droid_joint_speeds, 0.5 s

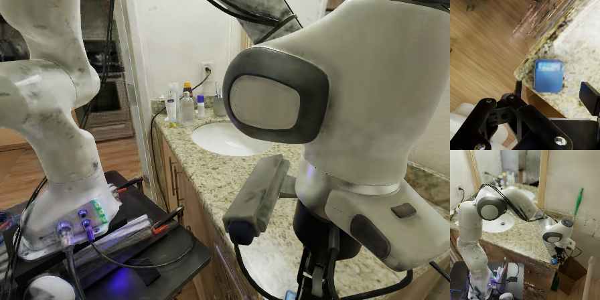R joints -49 14 -27 -128 11 139 -13, 125 -524 63, -1 3 -100, 95 30 0, 71. Camera -97 -567 382, 67 60 -45, 67 -74 1

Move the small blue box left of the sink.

[0.01, 0.00, 0.00, 0.00, 0.00, 0.00, 0.00, 0.20]
